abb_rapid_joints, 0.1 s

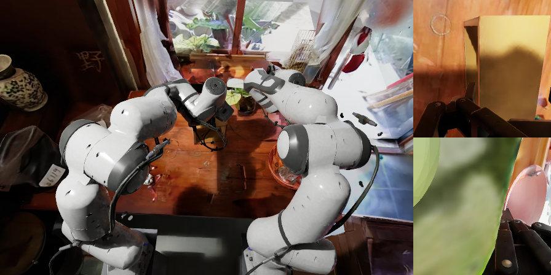R joints -16 24 20 -115 38 181 41, 751 -287 220, 68 11 -72, 71 11 69, 2. L joints -24 14 -8 -120 20 143 33, 544 -22 170, 24 5 -97, 96 16 25, 89. Camera -92 -33 1156, 48 2 -88, 4 -100 0
T_ROB_R: MoveAbsJ [-15.8,23.7,19.8,-115.4,37.9,181.5,40.8], vmax, fine, tool0;
T_ROB_R: g_MoveTo 2.5;
T_ROB_L: MoveAbsJ [-23.9,14.0,-7.6,-120.3,19.8,143.4,33.2], vmax, fine, tool0;
T_ROB_L: g_MoveTo 88.8;

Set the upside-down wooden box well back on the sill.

T_ROB_R: g_MoveTo 0.0;
T_ROB_L: MoveAbsJ [-27.7,10.8,-4.4,-126.6,33.5,150.3,19.0], vmax, fine, tool0;
